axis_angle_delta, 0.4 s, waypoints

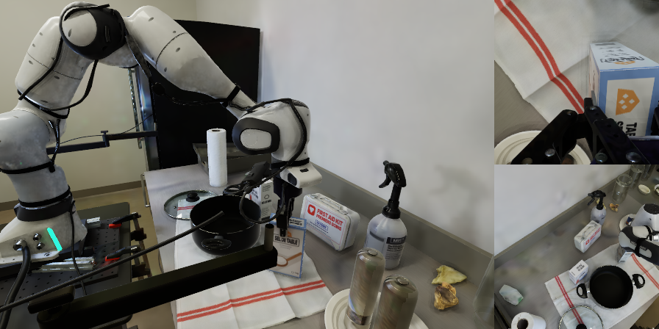R 588 -317 150, 0 0 -100, 69 73 0, 39. Camera 258 -797 564, 38 85 -36, 91 -41 0

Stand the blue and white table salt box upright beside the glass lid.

position: -0.2 -0.2 3.1; rotation: -0.66 0.75 -0.11 0.7; gripper: 0.1
